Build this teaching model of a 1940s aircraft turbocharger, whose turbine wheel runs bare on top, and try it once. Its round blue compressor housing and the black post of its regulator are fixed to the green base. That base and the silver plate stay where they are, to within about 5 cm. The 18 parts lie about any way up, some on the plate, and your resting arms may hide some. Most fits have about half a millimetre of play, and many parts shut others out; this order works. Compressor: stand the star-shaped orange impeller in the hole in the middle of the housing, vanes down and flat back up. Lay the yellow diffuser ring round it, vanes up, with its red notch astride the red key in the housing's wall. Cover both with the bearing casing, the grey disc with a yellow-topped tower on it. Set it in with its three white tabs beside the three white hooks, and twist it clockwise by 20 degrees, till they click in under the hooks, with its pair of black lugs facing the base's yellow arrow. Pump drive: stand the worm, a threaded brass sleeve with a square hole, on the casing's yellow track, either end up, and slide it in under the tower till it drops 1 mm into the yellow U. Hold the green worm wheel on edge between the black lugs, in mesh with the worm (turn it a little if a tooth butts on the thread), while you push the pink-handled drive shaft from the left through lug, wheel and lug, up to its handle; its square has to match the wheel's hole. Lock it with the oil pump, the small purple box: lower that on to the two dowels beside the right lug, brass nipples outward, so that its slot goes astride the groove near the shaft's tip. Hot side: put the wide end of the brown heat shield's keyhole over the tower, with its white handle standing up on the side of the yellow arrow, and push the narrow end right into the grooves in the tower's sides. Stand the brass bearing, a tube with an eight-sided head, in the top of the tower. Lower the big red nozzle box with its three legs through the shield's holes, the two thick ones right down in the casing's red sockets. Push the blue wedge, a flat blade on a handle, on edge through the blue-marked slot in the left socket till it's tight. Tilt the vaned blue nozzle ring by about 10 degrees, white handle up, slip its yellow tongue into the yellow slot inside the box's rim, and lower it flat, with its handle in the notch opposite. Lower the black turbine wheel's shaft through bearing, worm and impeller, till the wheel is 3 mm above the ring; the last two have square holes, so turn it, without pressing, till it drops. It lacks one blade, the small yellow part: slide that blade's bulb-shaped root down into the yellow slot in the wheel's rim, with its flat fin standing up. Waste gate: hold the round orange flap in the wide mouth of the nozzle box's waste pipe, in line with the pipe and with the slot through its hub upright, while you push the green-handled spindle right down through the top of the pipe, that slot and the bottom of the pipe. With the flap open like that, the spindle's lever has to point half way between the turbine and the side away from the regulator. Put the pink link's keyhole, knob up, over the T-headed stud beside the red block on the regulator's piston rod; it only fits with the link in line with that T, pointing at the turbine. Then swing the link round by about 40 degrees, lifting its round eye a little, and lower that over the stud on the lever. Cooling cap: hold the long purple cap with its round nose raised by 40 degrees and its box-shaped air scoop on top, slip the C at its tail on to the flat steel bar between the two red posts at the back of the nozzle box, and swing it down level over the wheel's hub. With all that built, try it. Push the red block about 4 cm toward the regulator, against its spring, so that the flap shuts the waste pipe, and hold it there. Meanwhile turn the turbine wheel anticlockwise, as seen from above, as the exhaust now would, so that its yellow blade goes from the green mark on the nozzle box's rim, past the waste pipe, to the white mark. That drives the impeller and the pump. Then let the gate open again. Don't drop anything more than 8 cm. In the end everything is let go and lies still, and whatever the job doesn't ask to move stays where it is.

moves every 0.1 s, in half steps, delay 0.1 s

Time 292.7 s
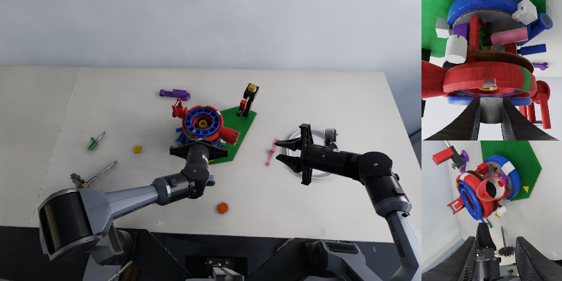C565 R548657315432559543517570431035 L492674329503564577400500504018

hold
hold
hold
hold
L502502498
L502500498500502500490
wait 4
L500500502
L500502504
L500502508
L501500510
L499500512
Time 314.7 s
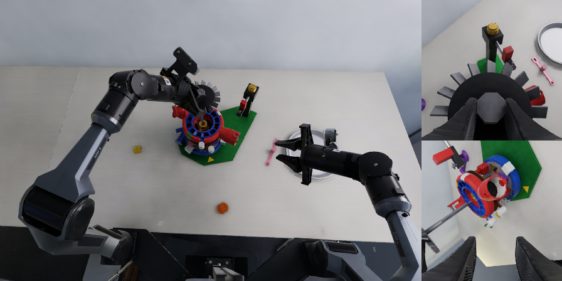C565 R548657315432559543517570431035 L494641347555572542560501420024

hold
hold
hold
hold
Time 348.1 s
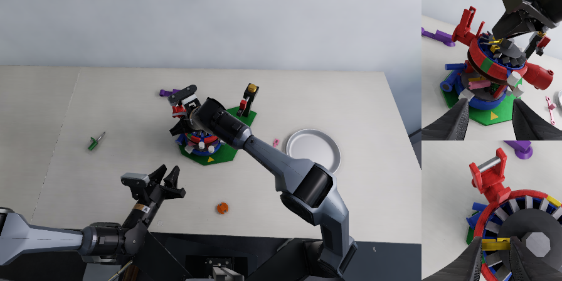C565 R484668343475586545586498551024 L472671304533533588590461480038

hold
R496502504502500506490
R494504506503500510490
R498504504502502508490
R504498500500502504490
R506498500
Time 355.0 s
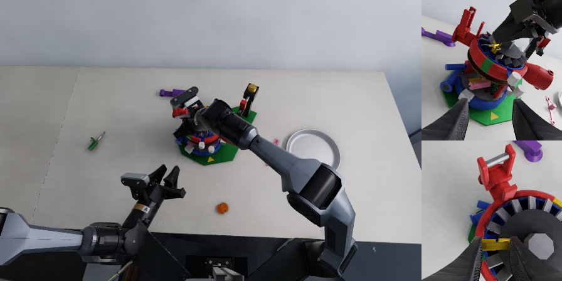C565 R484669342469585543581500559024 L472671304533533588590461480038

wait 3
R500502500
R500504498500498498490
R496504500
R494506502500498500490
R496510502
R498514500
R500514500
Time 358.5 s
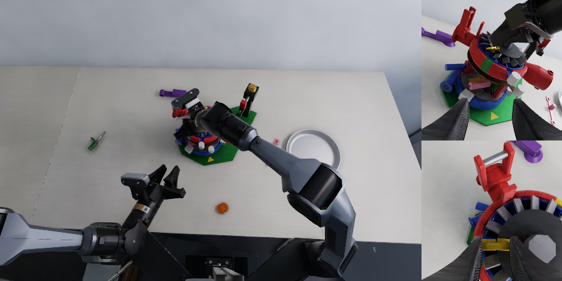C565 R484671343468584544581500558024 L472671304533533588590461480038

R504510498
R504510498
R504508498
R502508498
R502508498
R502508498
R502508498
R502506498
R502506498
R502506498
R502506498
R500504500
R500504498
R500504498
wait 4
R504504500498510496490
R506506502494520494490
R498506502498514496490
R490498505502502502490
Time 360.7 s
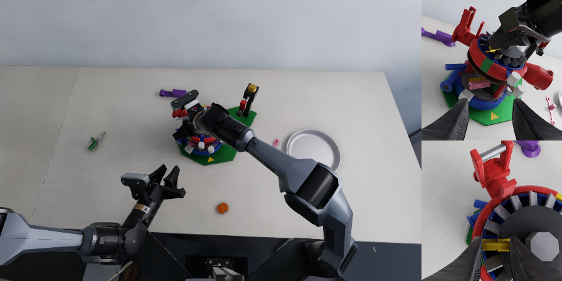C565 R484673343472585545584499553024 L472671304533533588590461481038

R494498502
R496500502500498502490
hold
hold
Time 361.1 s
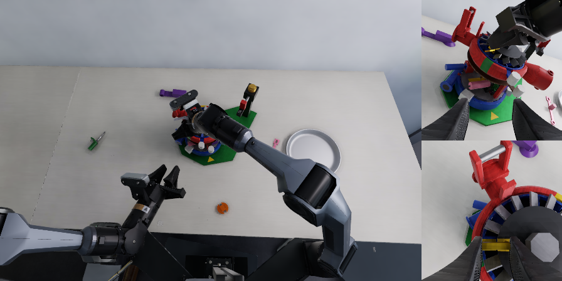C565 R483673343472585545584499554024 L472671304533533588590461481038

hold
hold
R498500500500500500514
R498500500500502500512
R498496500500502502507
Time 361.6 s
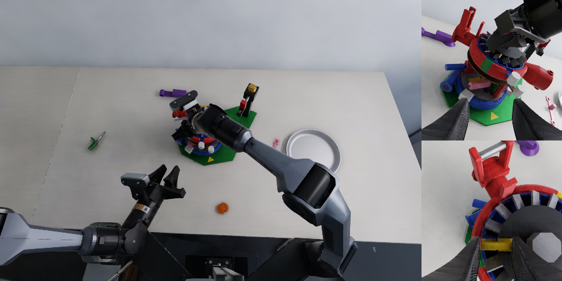C565 R483675343473586544584498555035 L472671304533533588590461481038

R498482502
R498484502
R498486502
R498486502
R498486502
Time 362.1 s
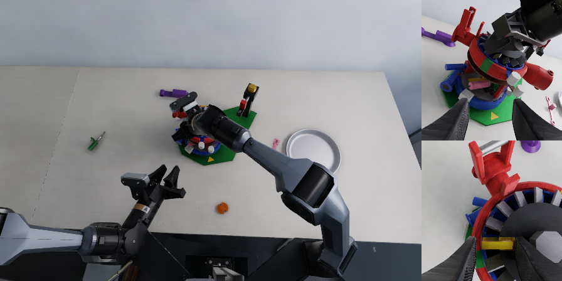C565 R483675343473586544584498554035 L472671304533533588590461481038

R500482498
R502476494
R509464485500500502500
R515452479
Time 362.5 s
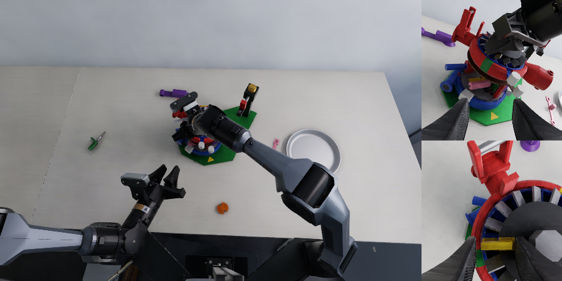C565 R484675342475587543585498553035 L472671304533533588590461481038

R511440481
R501428488508496508500
R496438494510496507500
R492450500508496508500
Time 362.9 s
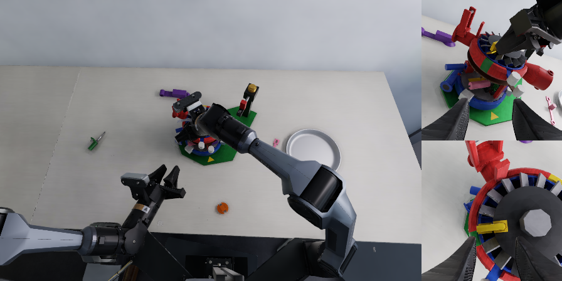C565 R487671339476587542585499552035 L472671304533533588590461481038

R490462501508496508500
R488464503508496508500
R488462503508496508500
R488462503508496508500
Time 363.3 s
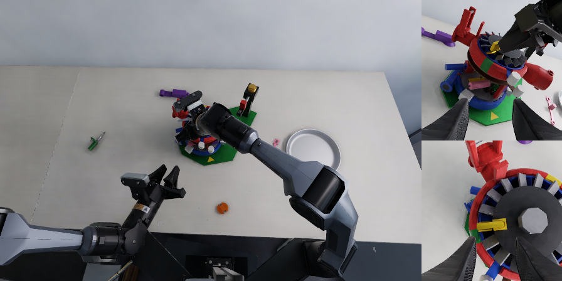C565 R488670339476587542585499552035 L472671304533533588590461481038

R488466503508496508500
R490474505506498506500
R492484504504498504500
R494492504
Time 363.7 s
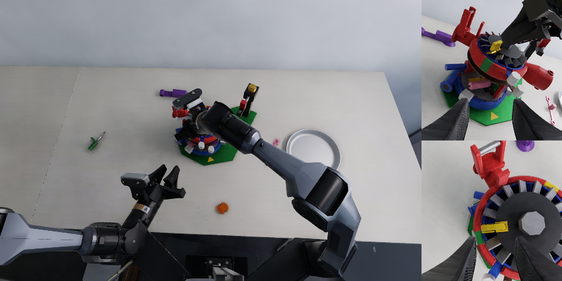C565 R487666339473586544585499553035 L472671304533533588590461481038

R496498502
hold
hold
hold
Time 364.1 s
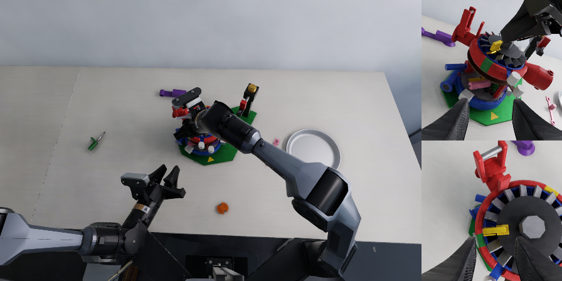C565 R486666339472585544584500554035 L472671304533533588590461481038

hold
R508494500498490504500 L528502490496510496500
R518486499496478508500 L555502481492520494500
R549484489491462519500 L610502456483540489505
R579484486487454525500 L653502437479556487505
R603492480490460533500 L670506418473566491507
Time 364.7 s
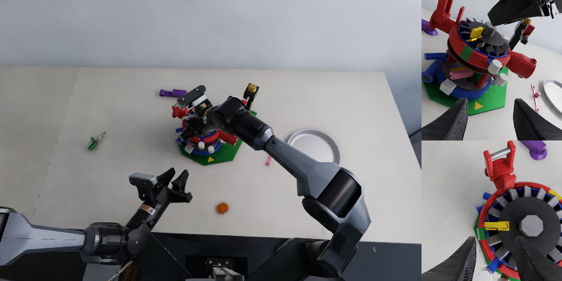C565 R492662337458584534573509568035 L486671299549537579584456468042

R611496478494466538500 L669510408472570498505
R615494482504480544500 L657526399471572512506
R615486487515492549500 L644538392469574522500
R616482493523508547500 L614562395468574542500
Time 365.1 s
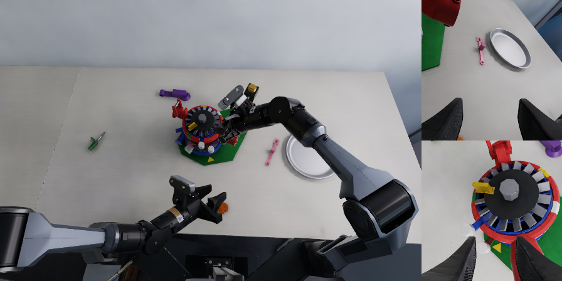C565 R512660334434571527558525578035 L512675283573551546568451446050

R614478500526518543500 L589580401471574556500
R590488499518522531500 L550592419476574569500
R570498496507520522500 L520596433478574575500
R540506494497514512500 L475594477483558587500
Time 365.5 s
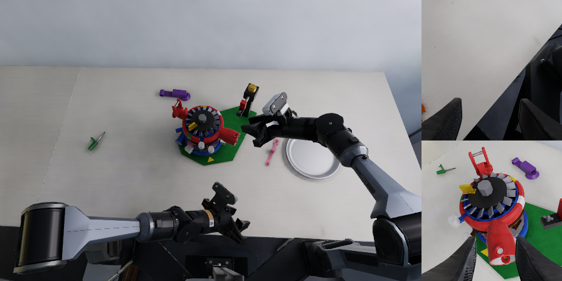C565 R528657334426552543562527574035 L523689268561579506557462427050

R520512491492508506500 L441590511487544595500
R508510492492504504500 L415574561499526596500
R504508492492502504500 L403558590509516596500
R504508494492502504500 L431536588514506567500
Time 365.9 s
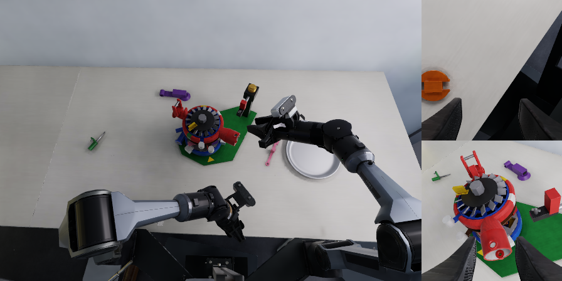C565 R530657334427552544564528572035 L513702273513599494553488416050

R504508494494502504500 L460520574514502541500
R504506494494502504500 L490508543509500516500
R502506492494500502500 L507500522504498502500
R500502494 L507498512
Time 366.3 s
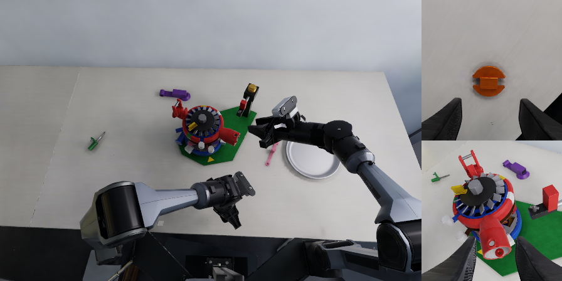C565 R531658334427552545564530570035 L510705282497600500552502415050

R498500494 L504498508
R498500494 L502498508
R498502496 L502498508
L502498508
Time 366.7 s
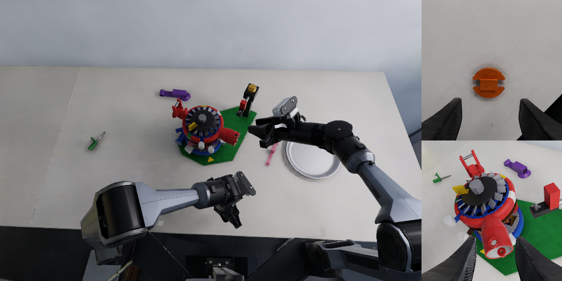C565 R531658334426552544564532570035 L510705282498600500552502415050

L502498508
L500498506
hold
hold
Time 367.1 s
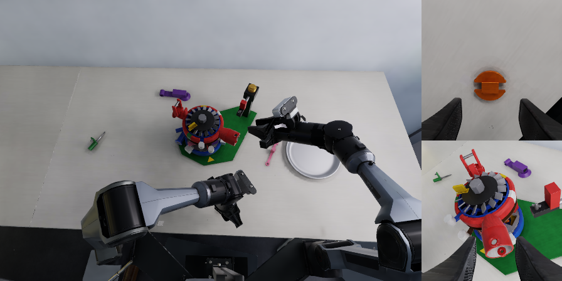C565 R531658334427552544564531570035 L511705283498600501553501415050

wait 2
L508516502502502494500
L516534505501502490500
L512552505501502490500
L504562502
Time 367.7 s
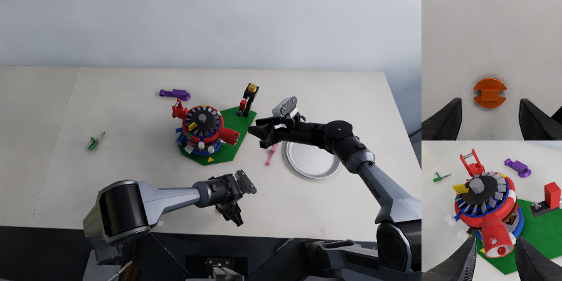C565 R531658334427552544564531570035 L512709284502600502553501415050

L494552494498500502500
L485538489496500506500
L487520489496500504500
L491510490
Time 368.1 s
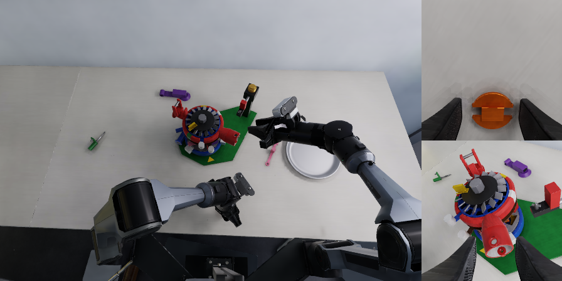C565 R531658334427552544564531570035 L511715284500600501553501415050

L496504492
L498504494
L498504494
L498502494
L498502496
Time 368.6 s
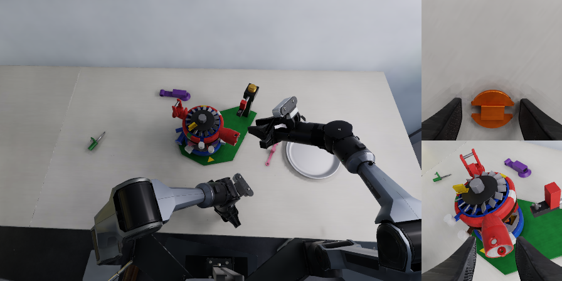C565 R531658334427552544564531570035 L511716283500600500554500416050

hold
hold
hold
L502500500500500500475
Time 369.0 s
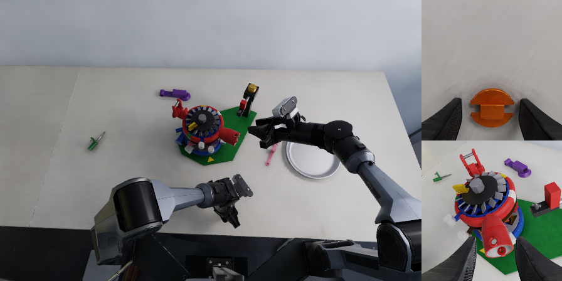C565 R531658334427552544564531570035 L510716283500600500553500415050

L500500500500500500475
L500498500500500500487
L500500500500500500490
L502500500500500500490
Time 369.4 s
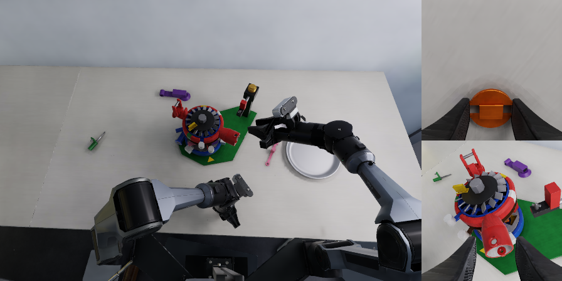C565 R531658334427552544564531570035 L510716283500600500553500415036

L500500500500500500490
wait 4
L496490498500500502490
L492482496498500506490
L484456503500498502490
L483432511502494498490
R520520505494514492500 L478404531507484486490
R539540510485526483500 L467390548511476477490
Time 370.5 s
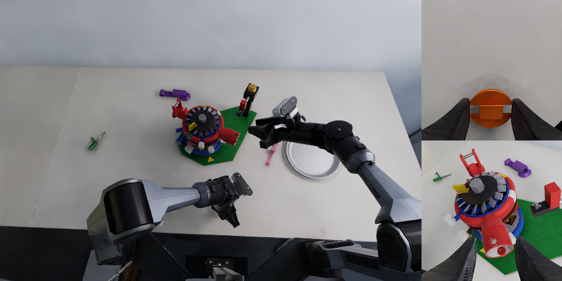C565 R531659333427553543564531570035 L509707284502600501555500417036

R584562525478554469495 L476382575514462465490
R620574537478576459495 L489380593516452459490
R633546553498584462494 L506376606517446453490
R630514561518584469500 L518372615517442449490
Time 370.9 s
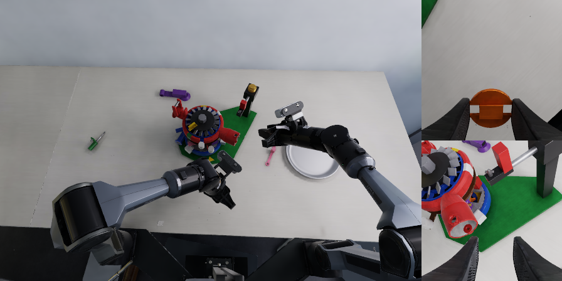C565 R547671337457572555589523540029 L506689297520597511573493432036

R596454569545572489494 L519364619519442447490
R568408572566560504495 L511358620519444447490
R527388555567538520495 L501354616519444445490
R490390533558518531500 L498396576512462461490
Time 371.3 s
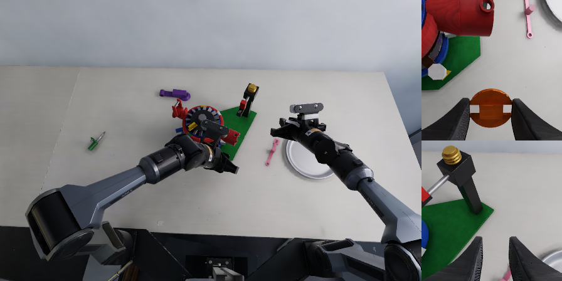C565 R560663346483555582599513511022 L508669316539587530587476456036

R455370517565502548500 L498396576512462459490
R423362490565482554500 L505390588507450448490
R402354467567466556500 L510370612502436432490
R377382445545448558500 L515370617500434426490
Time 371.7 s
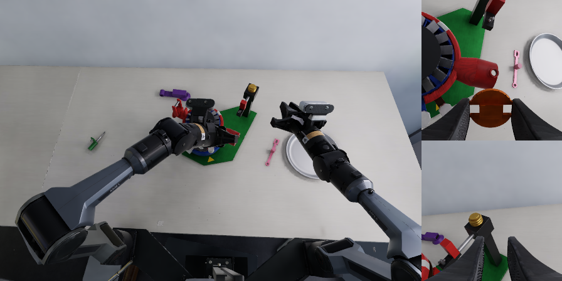C565 R551645346472521594592532521021 L509654330549575545587455478036

R356412432527434559500 L516384613496438428490
R348450438507428554500 L511422586495458448490
R349478448497428546500 L503448562498472466490
R386502472492446529500 L500472534501488486490
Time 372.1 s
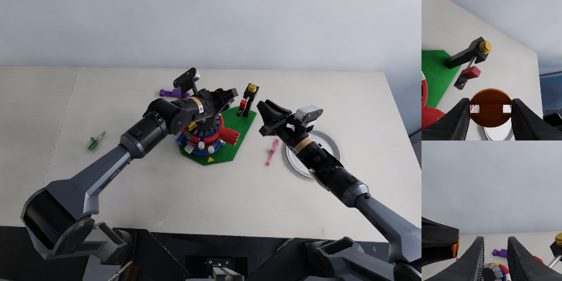C565 R529637337438501579567553552021 L511640345556559558572430502036

R419506487493462516500 L499484518504496496490
R458498498498482508500 L499488510
R480494503502492502500 L498488508
R490486503504496502500 L498488508
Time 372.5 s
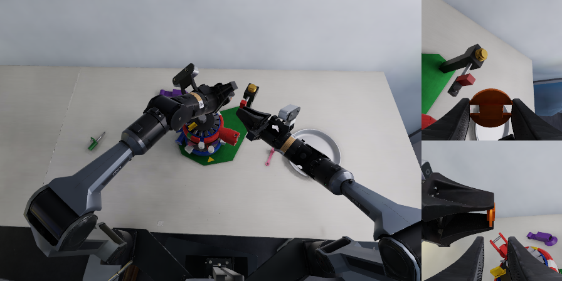C565 R521641336428502570558558557021 L512640346556559559570429504036

R492484502506496504500 L498488508
R494486502504498504500 L498488508
R494486502504498504500 L496490506
R494484502504498504500 L496494504
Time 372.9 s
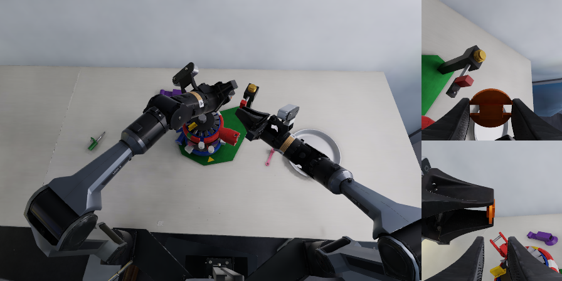C565 R521641337428502569558558558021 L512639347556558559570429503036

R494484502504498504500 L498498504
R494486500504498504500
R496490500
R496492498
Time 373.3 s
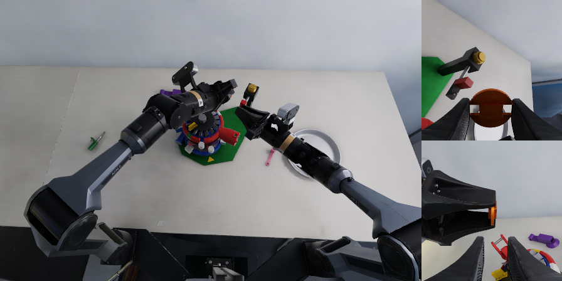C565 R520639337427501569557558559021 L511639347556557560570429503036

R498496500
hold
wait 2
R491502515500502500500
R481502527498504498500
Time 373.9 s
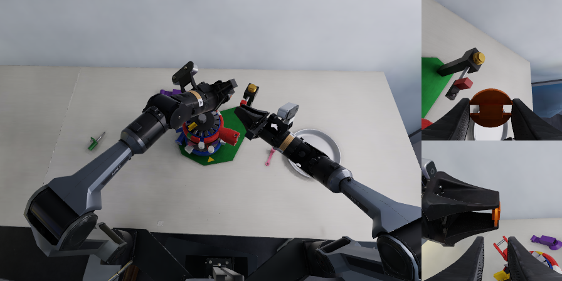C565 R519639337427500569556557560021 L511639347556557560570429503036

R468502538
R462504542
R468506532498502498500
R475506521
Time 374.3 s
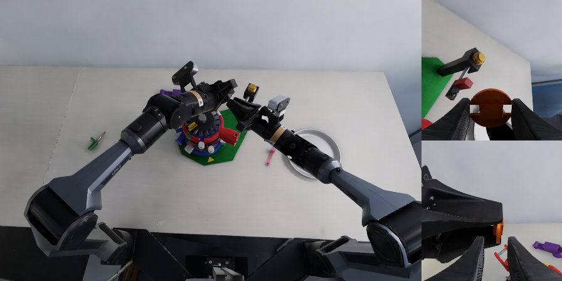C565 R513638343428499569556558560021 L511639347556557560570429503036

R489506511
R496506506
R502508504
R502508502
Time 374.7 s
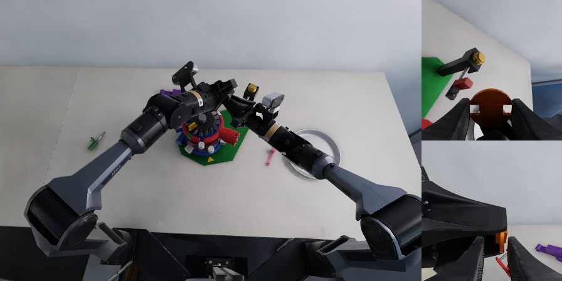C565 R511638344427498569556558560021 L511639347556557560570429503036

R502508502
R502508502
R502506502
R502504502
hold
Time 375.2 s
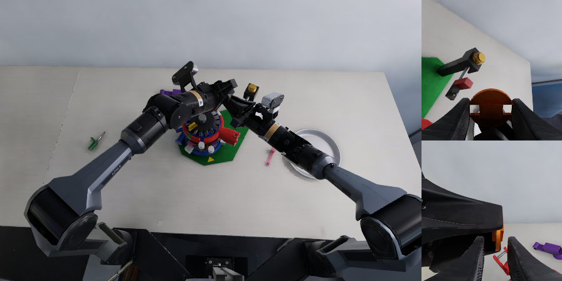C565 R512639344428500569557558559021 L511639347556557560570429503036

hold
hold
R500500500500498500479
R500500500500498500479
R500500500500498500494
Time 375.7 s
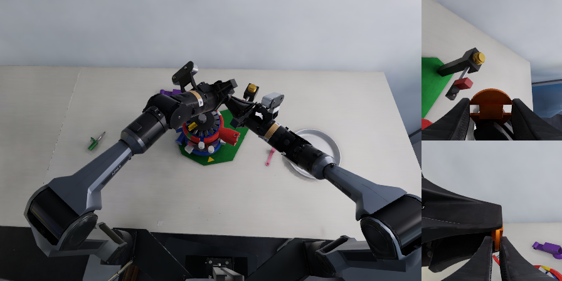C565 R512639345428500570557558558002 L511638347556557560570429503036

hold
hold
hold
hold
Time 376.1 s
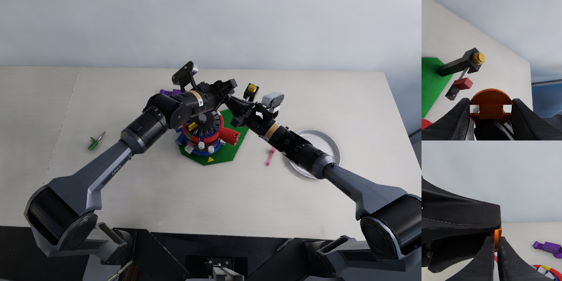C565 R512639345428501569556558558003 L511638347556557560570429503036

hold
hold
hold
hold
L500500498500500500514
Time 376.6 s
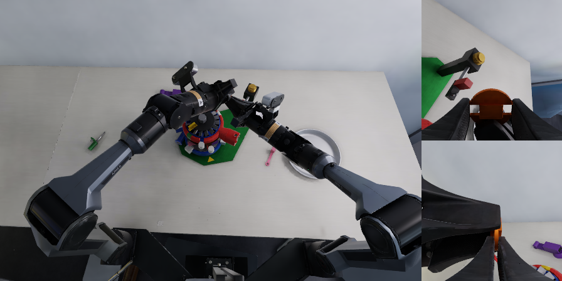C565 R512639345428501569556558559003 L511638347556557560570429503036

L500500500500500500512
L500500500500500500507
hold
hold
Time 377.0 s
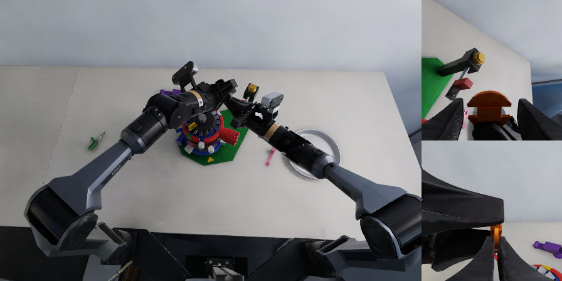C565 R511639344427500568556557560003 L511638347556557560570429502047

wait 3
L496498492
L491496486498500500500
L478486473496500502500
L466476462
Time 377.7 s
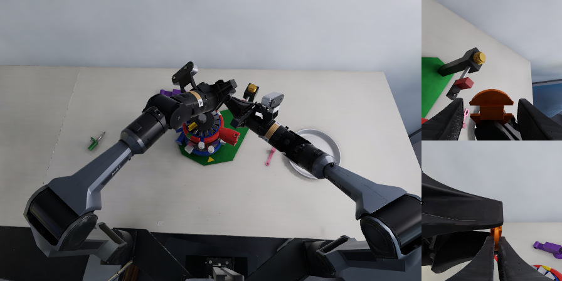C565 R512639344427500569556557559003 L511638346556558559570429503047

L462470458
L464470462
L477480475500500500500
L485490487
